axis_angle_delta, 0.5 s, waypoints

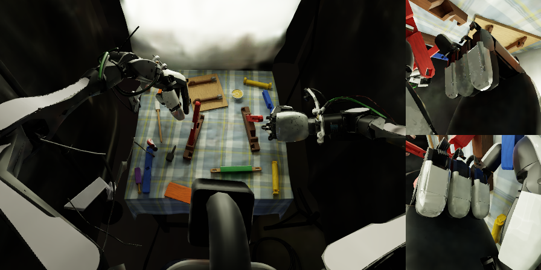R 458 -205 46, 23 11 -97, 16 -98 -7, 13, tips 45 91 65, 46 52 71, 24 75 6, 38 73 -9, 50 73 -26. L 443 94 99, -50 -77 -40, 81 -24 -54, 31, tips 38 -100 72, 39 -43 75, 23 -73 11, 38 -73 -4, 48 -73 -18. Camera -12 25 755, 50 1 -86, 3 -100 1

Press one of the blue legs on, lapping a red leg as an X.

right position: -0.5 1.4 6.7; rotation: 0.78 0.40 -0.48 19.1; gripper: 0.0; thumb: 0.0 0.0 0.0
left position: -0.8 7.6 -0.7; rotation: -0.28 -0.06 0.96 1.4; gripper: 3.7; thumb: 0.0 0.1 0.0; index: 0.0 -0.1 0.0
